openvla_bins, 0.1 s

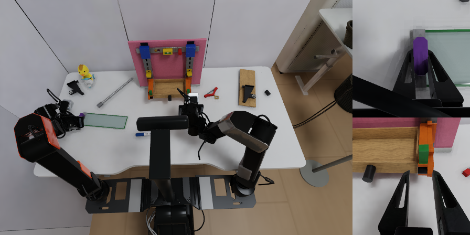R 57 -86 842, -8 -71 70, 100 -5 7, 27. L -473 -1 910, 9 -26 96, 99 9 -7, 15. Camera 806, -1 -49 -87

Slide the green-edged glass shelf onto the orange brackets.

132 131 126 122 99 125 69 128 116 122 128 127 128 2
